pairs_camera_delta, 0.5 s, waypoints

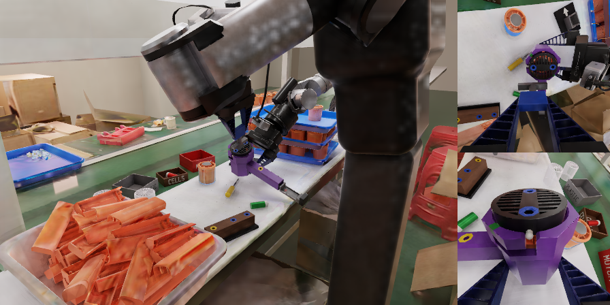R 44 40 990, -64 73 -24, -71 -45 54, 68. L 27 -57 849, 9 75 65, 71 -51 49, 40. Camera 439, -1 -94 -34

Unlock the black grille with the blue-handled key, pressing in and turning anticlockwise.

R: position x=+0 y=+0 z=+0 rotation rx=+0.1 ry=+0.0 rz=+0.0 grip=-42 | L: position x=+0 y=+101 z=-91 rotation rx=-16.5 ry=+3.4 rz=+5.7 grip=-40
